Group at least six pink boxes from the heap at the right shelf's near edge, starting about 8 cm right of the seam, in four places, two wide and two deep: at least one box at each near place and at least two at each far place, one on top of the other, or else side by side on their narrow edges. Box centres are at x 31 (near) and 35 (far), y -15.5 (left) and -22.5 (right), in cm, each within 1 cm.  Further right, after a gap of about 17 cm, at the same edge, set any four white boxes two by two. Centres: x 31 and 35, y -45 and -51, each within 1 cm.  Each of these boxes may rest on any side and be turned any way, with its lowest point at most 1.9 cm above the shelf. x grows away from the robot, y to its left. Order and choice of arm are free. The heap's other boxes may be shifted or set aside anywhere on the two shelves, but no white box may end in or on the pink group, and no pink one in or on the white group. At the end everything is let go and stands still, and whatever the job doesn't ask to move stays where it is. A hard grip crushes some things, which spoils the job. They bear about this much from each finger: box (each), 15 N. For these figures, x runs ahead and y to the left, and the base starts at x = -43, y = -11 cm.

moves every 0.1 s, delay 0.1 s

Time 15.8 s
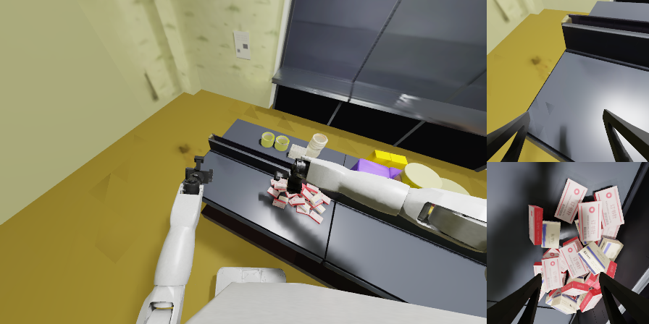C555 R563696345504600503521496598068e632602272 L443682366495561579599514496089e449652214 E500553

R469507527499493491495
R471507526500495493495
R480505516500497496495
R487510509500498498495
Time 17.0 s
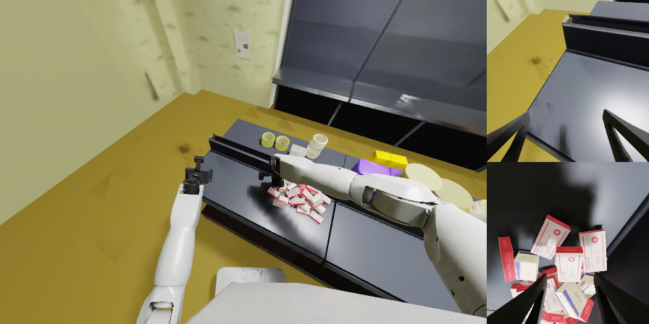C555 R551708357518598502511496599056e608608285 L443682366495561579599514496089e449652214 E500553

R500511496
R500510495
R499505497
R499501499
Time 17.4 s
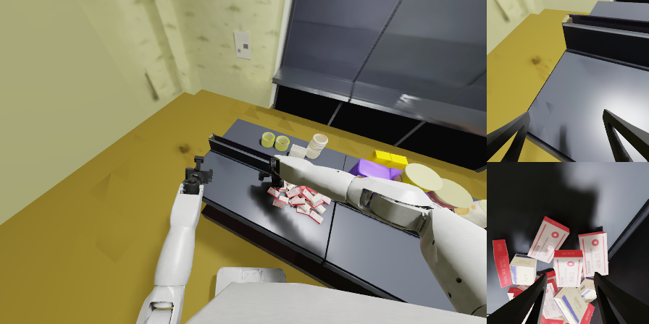C555 R552710357518598502512496599056e607610283 L443682366495561579599514496089e449652214 E500553

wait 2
R500502499
R500503499
R500506499
R500508499
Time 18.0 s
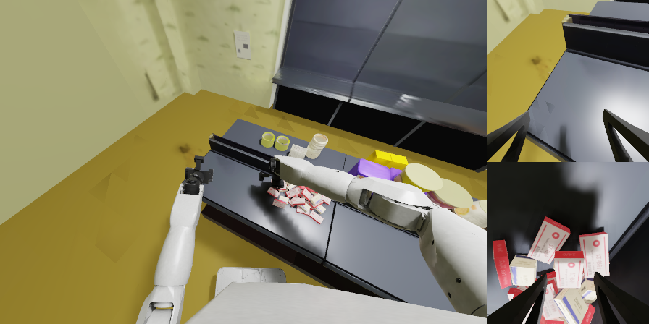C555 R552711357518598502511496599056e607611283 L443682366495561579599514496089e449652214 E500553

R501511499
R501513499
R501511499
R500509499
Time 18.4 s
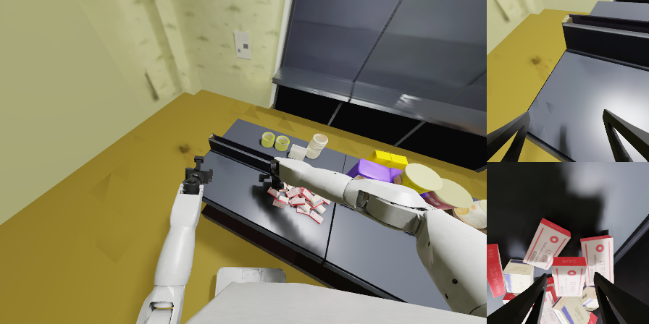C555 R553715357519598502511496599056e605612283 L443682366495561579599514496089e449652214 E500553

R499505499499500501495
R499502500500500500495
R499500500500500500495
R500500500500500500495
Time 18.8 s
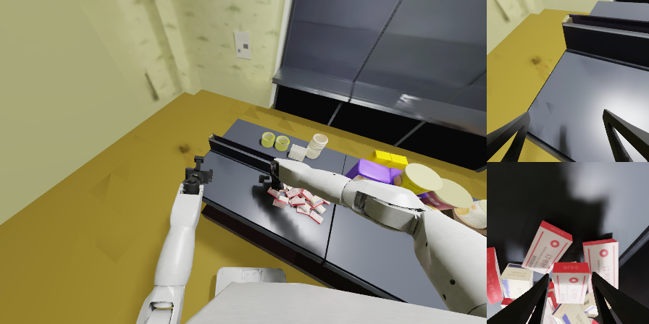C555 R552717357518598501511497599051e604613282 L443682366495561579599514496089e449652214 E500553

R500500500500500500495
R500500500500500500495
R500500500500500500495
R500500500500500500495
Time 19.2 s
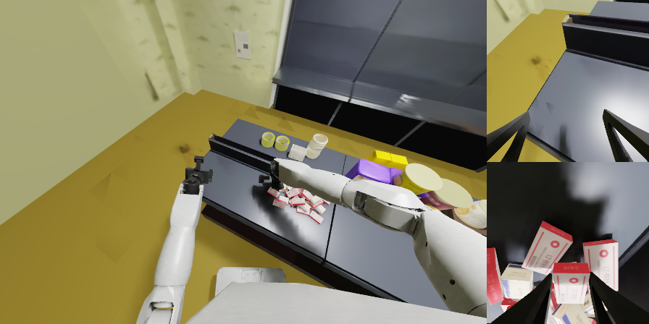C555 R552717357518598501511497599043e604613282 L443682366495561579599514496089e449652214 E500553

R500500500500500500495
hold
hold
hold
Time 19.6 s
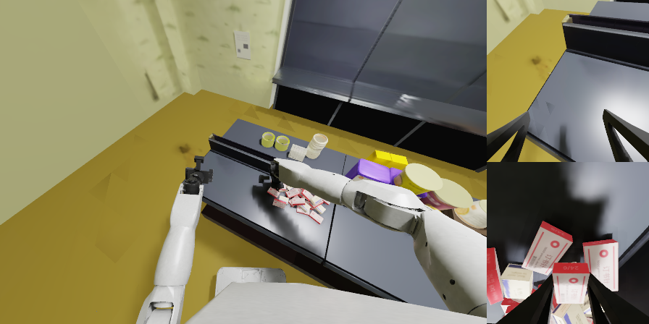C555 R552717357518598501511497599039e604613282 L443682366495561579599514496089e449652214 E500553

hold
R501497501
R502493501
R503488501
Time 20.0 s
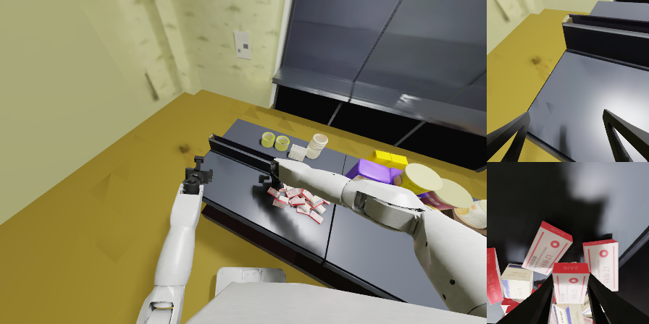C555 R552717357518598501511497599039e605613282 L443682366495561579599514496089e449652214 E500553

R503483501e509496499
R504475503500503501500e514494498
R503471503500505504500
R502471499499507507500
